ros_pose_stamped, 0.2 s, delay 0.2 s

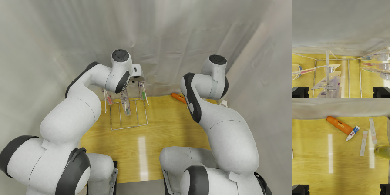R 329 -348 347, -2 0 -100, 3 -100 0, 78. L 435 51 353, 20 4 -98, 9 -100 -2, 74. Camera -91 -42 1126, 48 -2 -88, -5 -100 -1
right_pose: {position: {x: 0.3289, y: -0.3476, z: 0.3465}, orientation: {x: 1.000, y: 0.013, z: -0.010, w: 0.002}}
right_gripper: {position: 0.0780}
left_pose: {position: {x: 0.4348, y: 0.0506, z: 0.3527}, orientation: {x: -0.994, y: -0.045, z: -0.103, w: 0.015}}
left_gripper: {position: 0.0736}

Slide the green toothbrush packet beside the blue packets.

right_pose: {position: {x: 0.3288, y: -0.3476, z: 0.3466}, orientation: {x: 1.000, y: 0.014, z: -0.010, w: 0.002}}
left_pose: {position: {x: 0.4537, y: -0.0227, z: 0.3498}, orientation: {x: -0.996, y: -0.051, z: -0.078, w: 0.003}}
left_gripper: {position: 0.0732}
